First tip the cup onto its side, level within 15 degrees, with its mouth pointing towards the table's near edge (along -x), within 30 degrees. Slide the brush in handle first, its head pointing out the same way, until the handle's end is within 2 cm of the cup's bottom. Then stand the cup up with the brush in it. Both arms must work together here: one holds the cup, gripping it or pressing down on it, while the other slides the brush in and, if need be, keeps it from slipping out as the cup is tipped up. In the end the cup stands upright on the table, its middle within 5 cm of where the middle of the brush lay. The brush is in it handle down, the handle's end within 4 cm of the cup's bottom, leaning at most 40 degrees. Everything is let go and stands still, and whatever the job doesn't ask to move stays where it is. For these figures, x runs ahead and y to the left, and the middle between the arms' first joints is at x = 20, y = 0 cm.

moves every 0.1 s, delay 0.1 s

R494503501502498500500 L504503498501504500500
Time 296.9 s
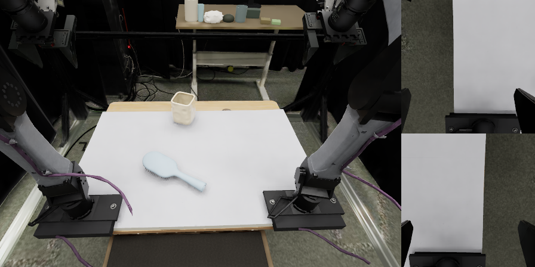C546 R587564388500588548600498504087 L409565381498589546600500503087

R489505502503495500500 L507506496502508500500
R478507503507491501500 L514508492505515500500
R470506502511488501500 L521506489508522499500
R465506500512486502500 L527505487509527499500
R464506500511485503500 L529506488510530498500
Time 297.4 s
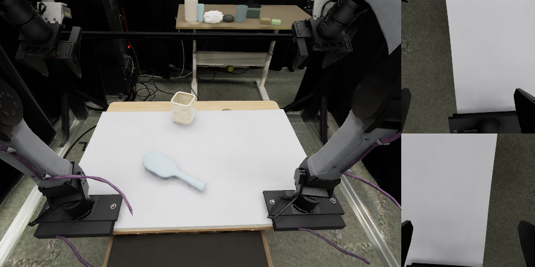C546 R581570390496585553599497513087 L412571378504589546600500492087

R464508502511485503500 L529509489510531497500
R463510502511484504500 L530509489509531497500
R463510501510484504500 L531509490510531497500
R463509500510484505500 L531508490510532496500
R463508501510483505500 L530508489510532495500
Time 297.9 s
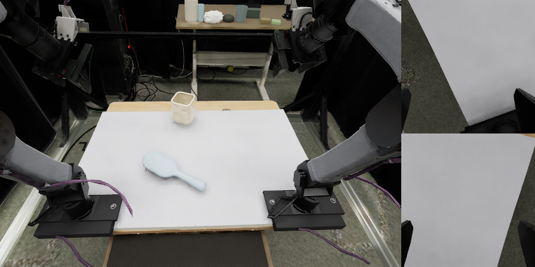C546 R567576393482576563595498531087 L421578372522585547592498460087

R463509500510483505500 L531508490510532495500
R462509500510483505500 L531508491511532494500
R462509500509483506500 L532508490511532494500
R463509500509483506500 L531508490510531493500
R463509500509483507500 L532507490510531493500
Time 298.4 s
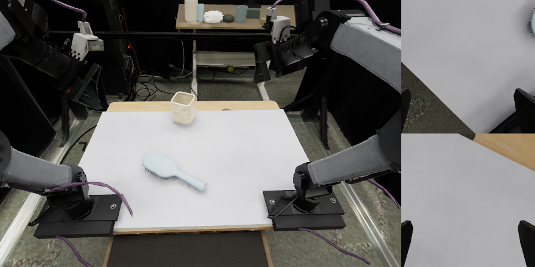C546 R553583395464566567587498549087 L430585366542581540573496431087

R462509499509483507500 L531507490510531492500
R462508498509483507500 L531508488510531492500
R462509498508483508500 L531508487509531491500
R462509498508482508500 L532508486508531491500
R462510498507482508500 L532507486508531490500
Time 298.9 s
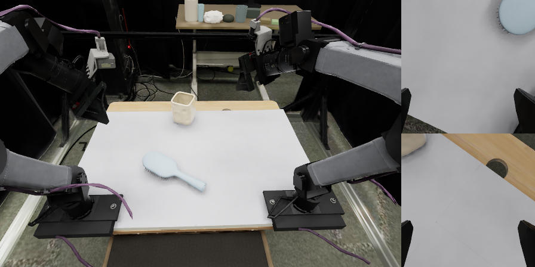C546 R539588397446553566577499564087 L439592361559576525545495411087

R461513497506482508500 L531509487507530490500
R462516497504482508500 L530510487506530489500
R462516497504482508500 L530510487505529489500
R462516497504482508500 L530510487505529489500
R462516496503482508500 L530510487505529489500
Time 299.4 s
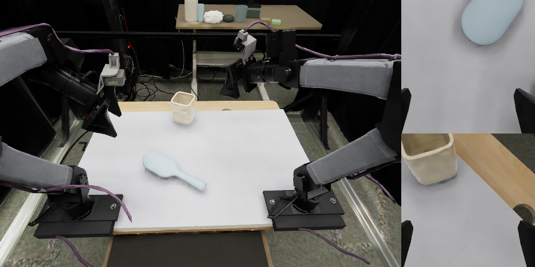C546 R525594400429539558563498578087 L448598356571571503510495401087

R462516496503482508500 L529510486504528488500
R464515495502483508500 L527509487503526488500
R474512493500486506500 L521504491503519490500
R478510492499488506500 L519502493503517490500
R479506494500489506500 L518501492503515491500
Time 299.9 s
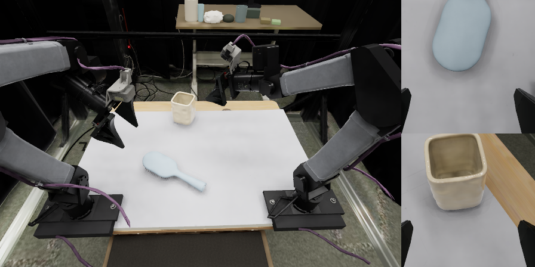C546 R513600401416528546548498588087 L455604351573565480478495403087

R479506494499490506500 L518502493502514491500
R482507493498491505500 L516501493501512492500
R485505494499492504500 L514500494501509493500
R487504494499493503500 L513500494501508493500
R487504495499493503500 L512499495500507493500
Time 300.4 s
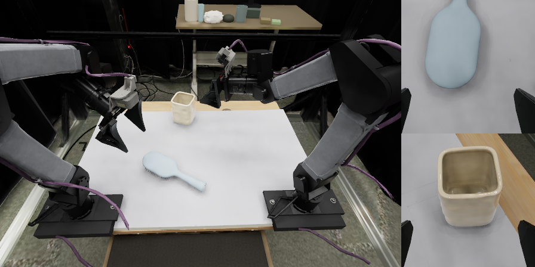C546 R507602401411522539540499592087 L459606349572562469464496407087

R487503496499494504500 L512500496500507493500
R487502496499494504500 L512499495500507494500
R490501495499495503500 L511498496500506494500
R493500495499496502500 L509497497500504494500
R494498496499497502500 L508496498500502495500
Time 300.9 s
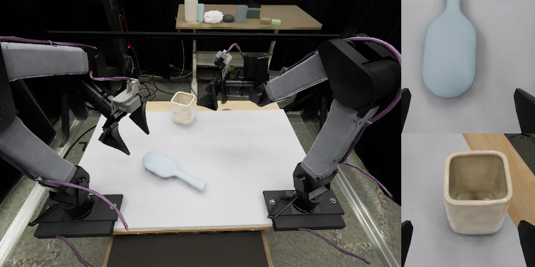C546 R504604401408519535536500593087 L461608348571561464457497410087

R495498496499497501500 L507495498500501495500
R495499496499497501500 L507494498499501495500
R496498498 L507495498499501495500
R497498499 L506496499500501496500
R498497500 L504497500
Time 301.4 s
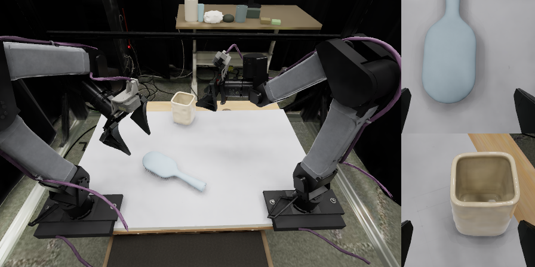C546 R503604400407519533533501594087 L462608347572559463455498411087

R499496501 L502498500
R499496502
R500496502
R500497502
R500497502
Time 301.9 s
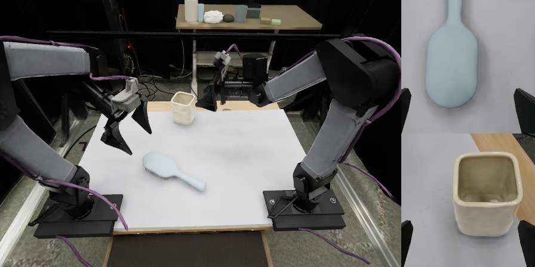C546 R503604399407519532533502594087 L463607347573557462455499411087

R500497502
R500497502
R500497502
R500498502
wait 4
R501506502 L498510504501501501500
R501513503 L497521507503501502500
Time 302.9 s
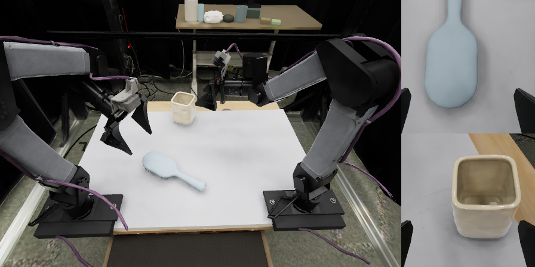C546 R503604400407518532533501594087 L463607347573557462455499411087

R502525505 L495534511503502503500
R503536505 L492542510502502505500
R504532500497501498500 L492532506501501504500
R507537499496501498500 L492531505501501504500
R508539501497502499500 L493535507501501503500
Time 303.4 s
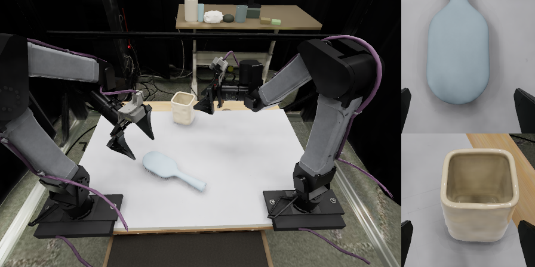C546 R501610403407516532532499595087 L462618351570560462452500412087

R508547501495502498500 L496541504499500504500
R507550498494502497500 L498539499497500505500
R507535497495501497500 L498525496496499505500
R505529497495501498500 L503520493495499503500
R502525499497501498500 L507518493497498502500
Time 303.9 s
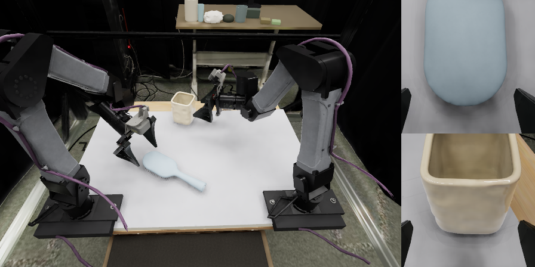C546 R501621405407516532532499595087 L463630353568562462451500413087

R502523499497501498500 L506516492496498502500
R499517500497501498500 L507508491496497501500
R497509502 L508503493497497499500
R496506504 L509501493498497498500
R496507503 L509498494499497498500
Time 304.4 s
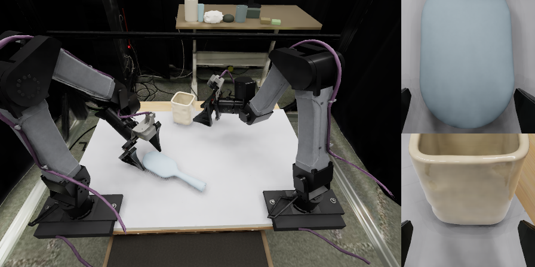C546 R500627406407519532532502595087 L466634352568563462451500413087

R497506502 L507497495500497498500
R497506502 L505498495499498499500
R497505503 L503501493498499500500
R496506503 L503503493498500500500
R497505502 L502503494
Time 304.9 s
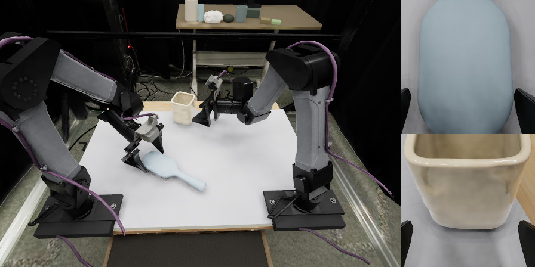C546 R499628406407518531532501595087 L468634350568562461451499413087

R499505501 L501502496
R500504501 L500502497
R500504501 L500502498
R500504501 L500502497
R500504501 L500502498
R500504500 L500501498
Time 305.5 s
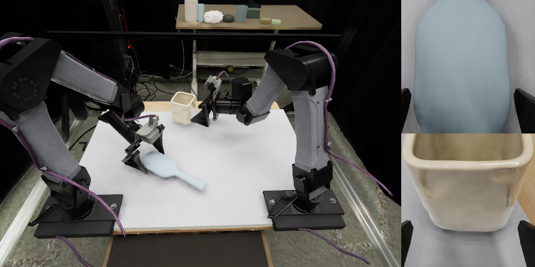C546 R498628406407518531532501595087 L468635349568562461450499413087

R500502500
hold
hold
hold
R501501499
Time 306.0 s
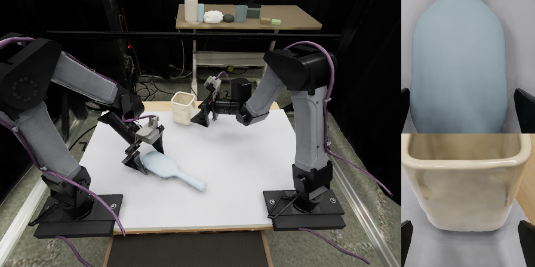C546 R498629407407519533533501594087 L468635349568562460451498413087

R501501498
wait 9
R498503501 L501499501500500500463
R494504503 L501499502500500500463
R490506505 L501499502500500500479
R486507507 L501499502500500500480
R482504512 L502494502500499500480
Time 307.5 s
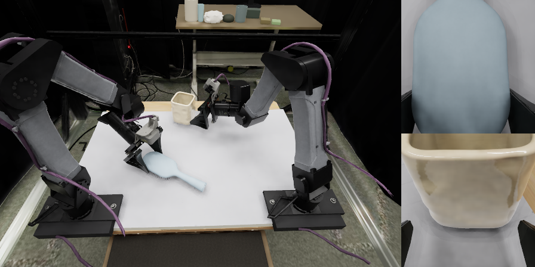C546 R497632406407521532533503594087 L468635349568562461451498413071

R479501515503501502500 L502488501
R478501515503501502500 L505480500501495500490
R478503513 L508474498501492499490
R480502511 L510478495499488500490
R482500510 L510488489496486500490
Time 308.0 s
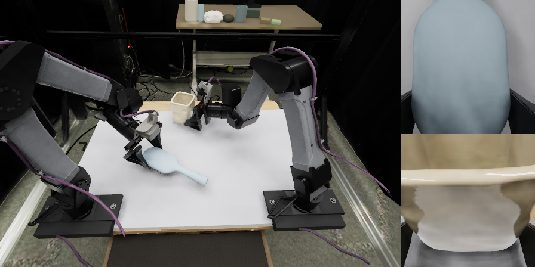C546 R491636409408520533534502594087 L470629349571563467456502410071

R487497508 L510495486493485501490
R491495507 L509497484492484502490
R493494506501500501473 L509498485492484502490
R493494506502499501473 L507500486492483503490
R493489505502499502480 L506502487492482504490
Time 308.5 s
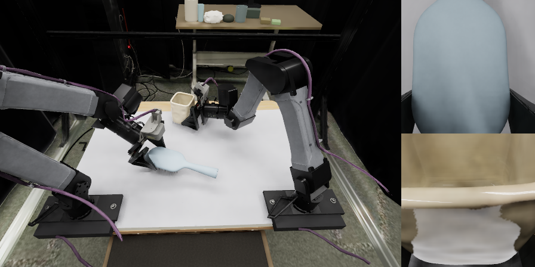C546 R489637410408521534535502594081 L475626346577561481472506404071

R493484505502499502480 L506502488492482504490
R494473504501498501480 L506503490493481504490
R494462504 L505503491493481504490
R497452499501493497490 L504504492494481504490
R499443497502487494490 L505504494495480504490
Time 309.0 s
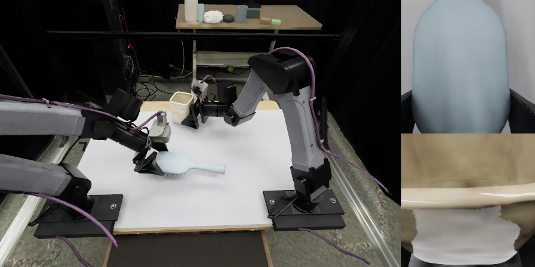C546 R489636409409527533535506593081 L479626342580560493489503401071

R499439496506482493490 L505504495496480504490
R498437497510478494490 L504504497496479504490
R498440501514476496490 L503504499497478504490
R498440505516476497490 L503503500498478503490
R498444506518475498490 L503503501499478502490
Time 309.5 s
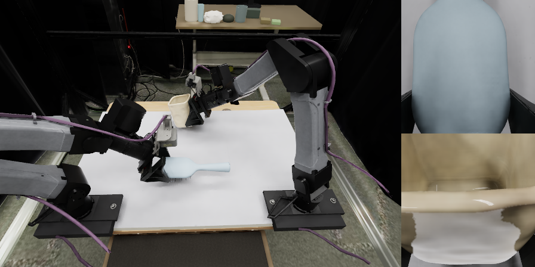C546 R492632401415552508520517597081 L483626337579561505506499400071

R498447505518475498490 L503503502500478502490
R497450506518474499490 L502503502500477502490
R496457505517474499490 L502502503501477501490
R495466505516474498490 L502501504502476500490
R497477503514475496490 L501500505502476500490
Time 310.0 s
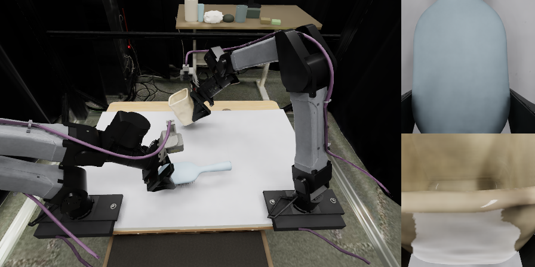C546 R496623398425565488495513599081 L485627332576562517524498403071

R498483502514476494490 L500501505502476500490
R496483500514476494490 L500501506503476500490
R496483500514476495490 L500501505503476500490
R497484500514477495490 L500499506504476499490
R498486500513477494490 L501496506504476497490
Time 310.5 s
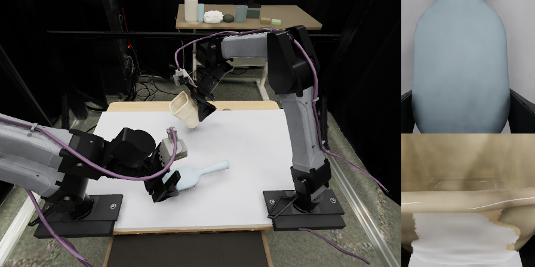C546 R500622395444579474470510595081 L486629328570564531541499409071

R500488498513478493490 L502494505505476497490
R499490498513478493490 L502492505505476496490
R501490497513478492490 L504489504505476495490
R502491497513478492490 L507486504505475493490
R503493497513479492490 L507486503506476493490
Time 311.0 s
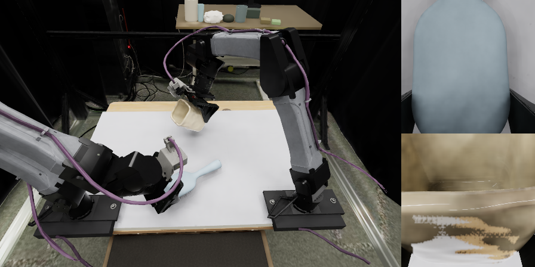C546 R503622392466590472447506584081 L485632324561565545558502419071

R504493497514479492490 L508486502506476492490
R506494495514479492490 L508486501506477491490
R509494492513479491490 L509486500507477490490
R511491491514480491490 L510486499507478489490
R509485494517480493490 L511486498507478489490
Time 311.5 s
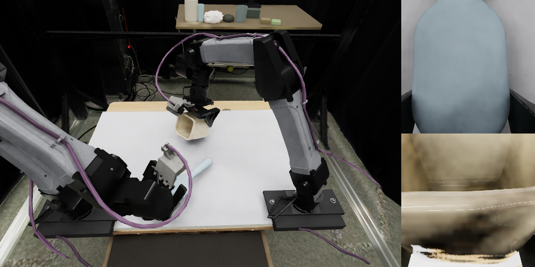C546 R505626388489597477428508568081 L483633321548565559574507433071

R509481495518480495490 L513486497507479488490
R510481495518479495490 L515488496506480487490
R511483494518479494490 L516490495506481486490
R511487496517481494490 L516491496506483487490
R510489497515484495490 L517491496506486488490
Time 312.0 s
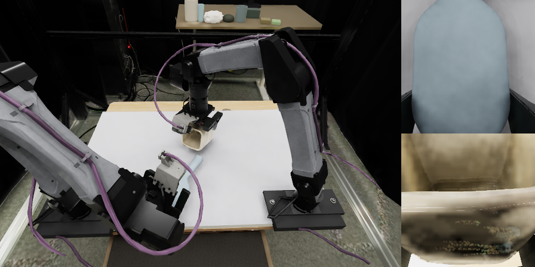C546 R508628384502600495413505549081 L483634317533562571587508452071

R509489499513487497490 L517491498506488488490
R507488501511489498490 L516491499506492490490
R506489501509491499490 L515492500507494491490
R506491501508492499490 L513492500507496493490
R507493501508493499490 L513492500507497494490
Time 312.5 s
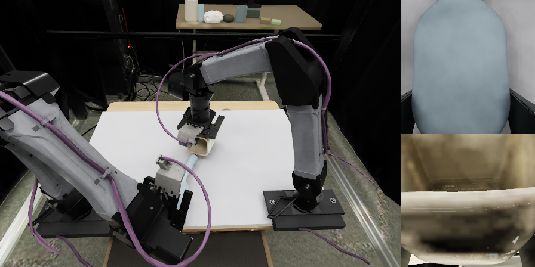C546 R510629382506600507407503537081 L485635316526561575594504465071

R507495500507494498490 L512492501507498495490
R506494501505495498490 L512492501507499495490
R506494501503497498490 L511492502507501496490
R506494502502498499490 L510491503507502496490
R506494502 L510491503507502497490
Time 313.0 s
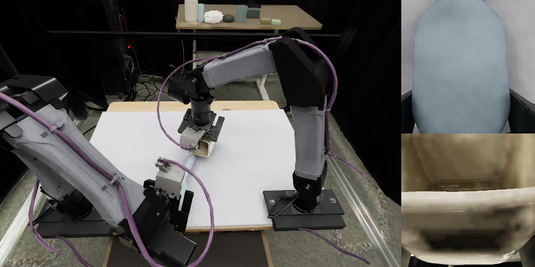C546 R510629382506599512406502533081 L486635315523560577595502469071

R506494501502498499490 L510491503507502497490
R506494501 L508492503507502497490
R506494501 L506494503506502498490
R503494502 L503496503504501499490
R501494502 L502497502
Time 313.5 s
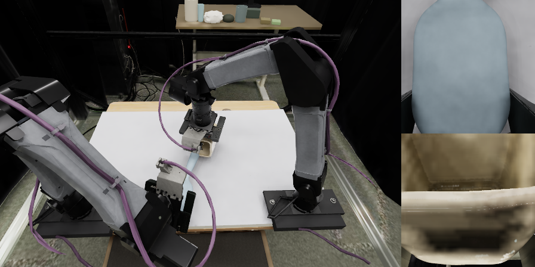C546 R511629382507599513405503531081 L488633315526555579595501468071

R499494501
R498495501
R499496501
R499498500
hold
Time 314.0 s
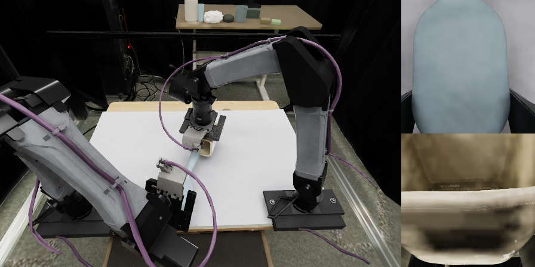C546 R511628382507599514405502530081 L488632316527554580595501468071

hold
R499502501 L501501503
R499506501 L502501506
R500508500 L506500515499501500490
R500510499 L508500523
R500509499 L505499535502502503490
R500508499 L503498542503503505490
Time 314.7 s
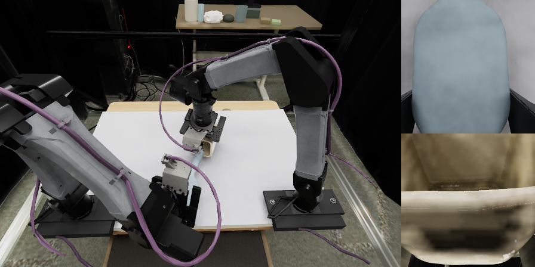C546 R511629382506599514405502530081 L492633318528555579595497469071

R500507500 L502497546504504507490
R500507500 L500497544504505508490
R500507499 L495498532503505509490
R500507499 L494501525502505510490
R500507499 L497502520501505507490
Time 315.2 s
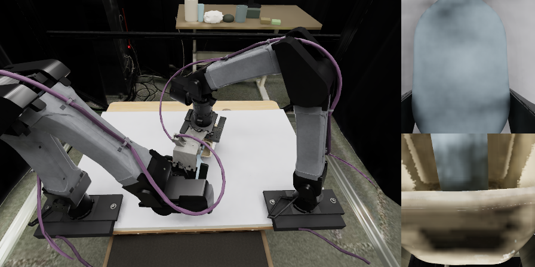C546 R511629382506599515405501530081 L497632335527553580595497469071

R501506499 L498502520500504505490
R501506499 L496503517500504506490
R501506499 L495502511499503505490
R501506499 L495502508499503503490
R501506498 L497502508498502502490
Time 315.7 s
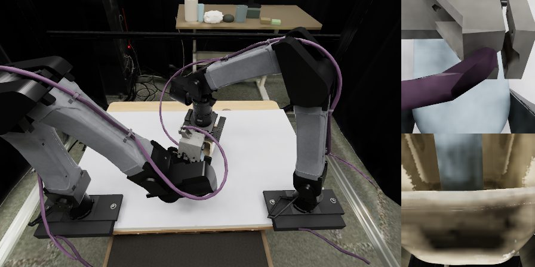C546 R511629382506599515405501530081 L498632341527553580595501467071

R501506498 L497502509
R501506498 L498502509
R501506498 L499501508
R501506498 L499502507
R501506498 L498502505
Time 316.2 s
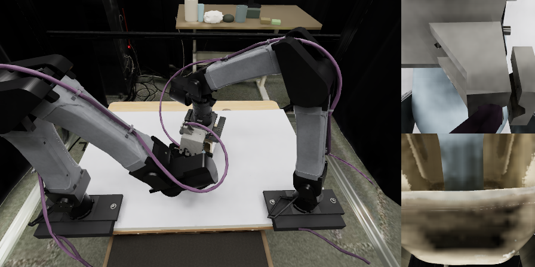C546 R511629383506599516405501530081 L499632344526554580595502467071

R501505498 L498502503
R501505497 L497502502
R501505497 L497502502
R501505497 L498502502
R501505497 L497502502
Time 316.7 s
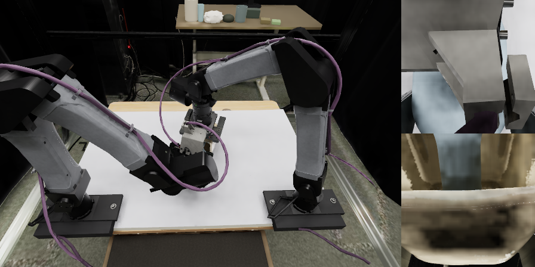C546 R511630383506598517405501530081 L499632345526554580594503467071

R501504497 L498502502
R500504498 L498502502
R500504498 L498501502
R500504498 L499500502
R500504498
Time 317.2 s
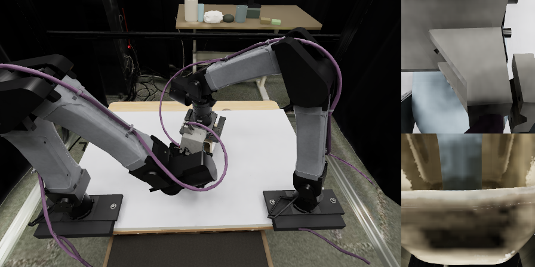C546 R511630383506598517405501530081 L499633345527555579594503466071

R500504498 L499499502
R500504498 L499499501
R500495499 L500492500
R500486500 L500485499
R498483498496502501490 L497479497497502495490
R494481497495503503490 L499474495495503490490
R487475496493506508490 L490469492492505486490
R481470494491508511490 L479470490489507486490
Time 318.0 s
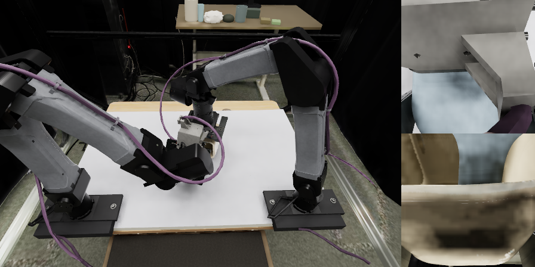C546 R513629381511599511405507531081 L498629344530557576593499464071

R478470493490510514490 L475475489486509485490
R477473493490512514490 L477480489484509485490
R480479492489513513490 L479485488482510487490
R482482491488513513490 L481486486480510488490
R482482491488512513490 L483485486478510489490
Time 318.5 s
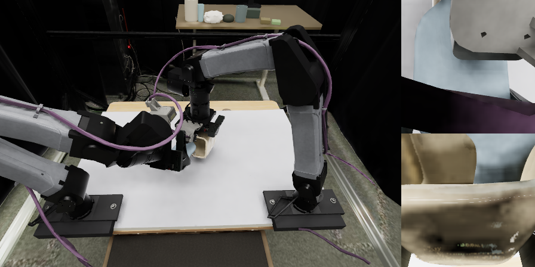C546 R508625375503599490409506541081 L488616341550561561586468461071

R483481490489512513490 L484484485477510489490
R482480489489511514490 L486484485475510490490
R482479488488511514490 L489481485475510490490
R482479488488511515490 L490478487475509491490
R481479488488511515490 L491477487475509490490
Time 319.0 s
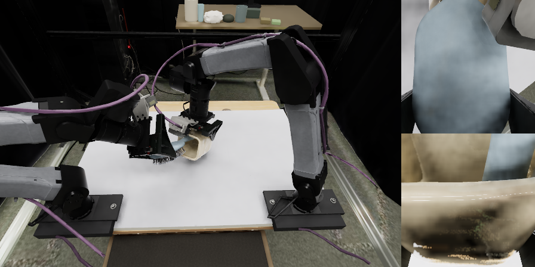C546 R505625369490596473415506553081 L479610340562569538579446471071

R482480488489511516490 L492475489475507490490
R482481487489511516490 L493474489475507490490
R484483485488512516490 L496473490475506490490
R486481483487512516490 L499471492476506489490
R485478482487512518490 L501470494477504488490
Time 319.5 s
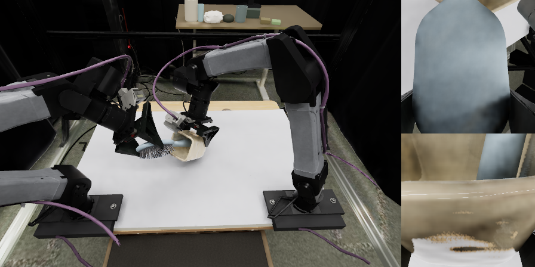C546 R500627364475588461422506562081 L472604339566574514575434494071

R483475483488513519490 L502469496477503488490
R481472482488513521490 L503470497478502489490
R480471482488513522490 L504470498479501490490
R480471481487513522490 L505472500479499491490
R480472480486512522490 L506474501479496493490
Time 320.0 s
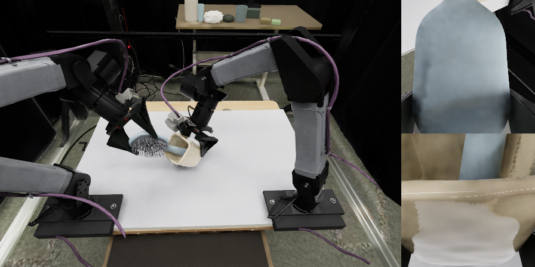C546 R497630358456577454431504573081 L469598339568573491573435522071

R481472479486512523490 L507476502479494494490
R481472479485512523490 L508477503479492496490
R483473477484512522490 L510479503478490498490
R483473477483512522490 L511481503477488500490
R485475475483511521490 L512483502478486502490
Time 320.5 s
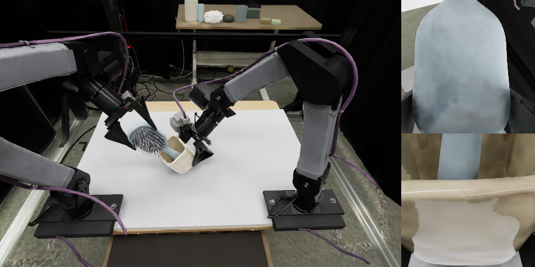C546 R491633353431558456444497583081 L469594340568571479571445544071

R486476473482510520490 L513485502478484504490
R488478471481509520490 L515488501479482507490
R488480469480508519490 L517491499479482509490
R491485470480505514490 L515493498481484509490
R496496473479504507490 L513493498485486508490
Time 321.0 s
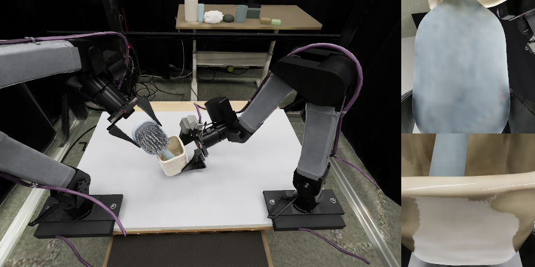C546 R485631349411530465460487591081 L472593340565572475566463566071

R497499483485502502490 L509499500490490505490
R497499491490501501490 L507503501494494502490
R495494498496500502490 L506502500496496499490
R494492500499499503490 L505504496495498499490
R493492500501499504490 L504506493495499499490
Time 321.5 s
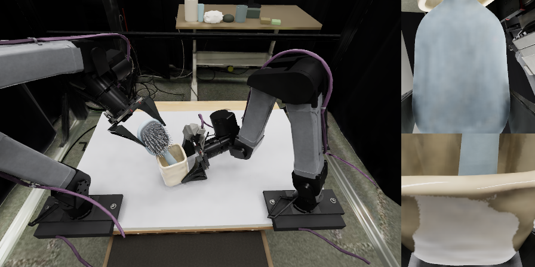C546 R486636342409521465465504593081 L474594342562575476560475576071

R493494501502499504490 L504507493495500498490
R494494501501499504490 L504504493495500498490
R494496501 L504504493496500498490
R494498501 L504505494496500498490
R495500501 L504506493496500498490
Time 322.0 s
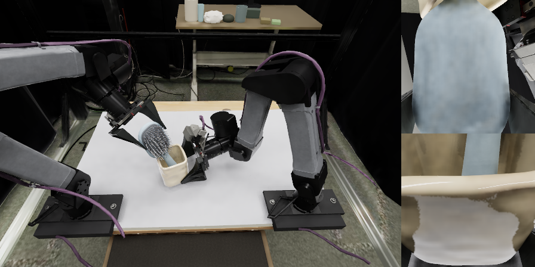C546 R485636342409518464463502593081 L474597342562575476559475577071

R495500502 L504504493495500498490
R495499502 L503503493495500499490
R495499502 L503503492495500499490
R495499502 L502503493495500499490
R495499502 L502503493495501499490
R495499502 L502503492496501499490
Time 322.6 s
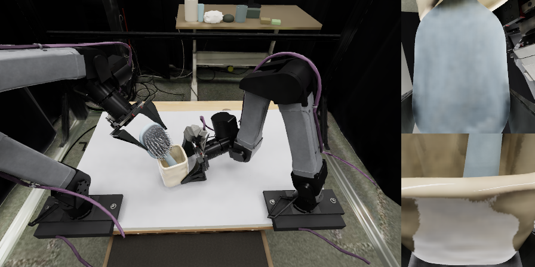C546 R485637342409517463463502593081 L474598342563574476559475577071

R495499502 L502503493496500500490
R495499502 L502502493496500500490
R495499502 L501503493496501500490
R495499502 L501503494496501500490
R495499502 L500503495497500501490
